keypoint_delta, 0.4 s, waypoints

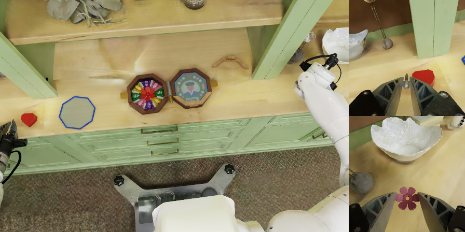R 564 957 522, 51 71 49, 70 -1 -71, 38. L -598 964 318, -13 46 88, 98 21 4, 10. Camera 1233, 0 94 34, 100 0 0

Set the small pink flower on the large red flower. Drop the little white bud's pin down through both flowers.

R416497477461503509463502546 L526488517548512488564503507
